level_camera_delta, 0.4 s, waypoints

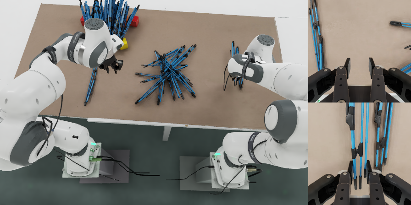R 461 1046 574, -1 100 4, 100 1 -3, 24. L -214 948 561, 1 100 1, 100 -1 -8, 38. Camera 1097, 0 93 38, 100 0 0

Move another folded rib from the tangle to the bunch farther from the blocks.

R508534504499500496476 L500500500499500500499
